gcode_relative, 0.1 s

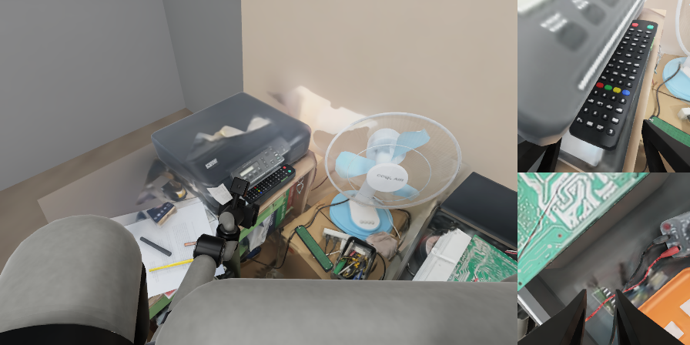R 129 -565 148, 50 4 -87, 10 -100 1, 24. L 533 82 137, 84 -38 -39, -41 -91 -1, 65. Base. Camera 58 59 769, 68 -1 -73, 1 -100 2

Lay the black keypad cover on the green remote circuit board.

T1 G91 G1 X0.0 Y0.0 Z0.0 A0.0 B0.0 C0.0 S23.9
T2 G91 G1 X0.0 Y0.0 Z0.0 A0.0 B0.0 C0.0 S66.2
